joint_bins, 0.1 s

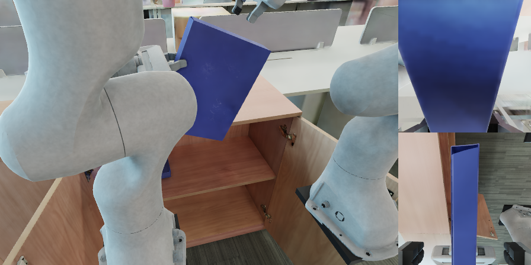R joints -1 -45 15 -151 43 107 131, 306 -67 821, 0 51 -86, -100 -2 -1, 78. L joints 17 -9 -3 -163 -82 78 20, 309 98 718, 2 -99 13, 100 2 1, 35. Camera -304 201 941, 78 -20 -59, -24 -97 0

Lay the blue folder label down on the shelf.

127 128 129 128 129 127 128 254 127 128 129 128 128 128 128 0
